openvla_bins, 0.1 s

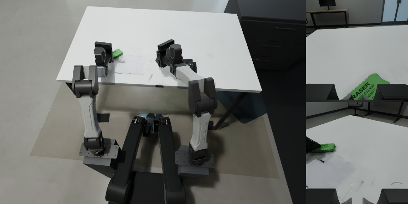R 31 -253 1029, -55 -49 68, 82 -48 32, 20. L -286 -319 1131, 8 -74 67, 99 11 1, 18. Camera 852, 2 -50 -87

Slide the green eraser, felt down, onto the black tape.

128 128 129 128 128 128 72 139 130 127 128 130 131 68
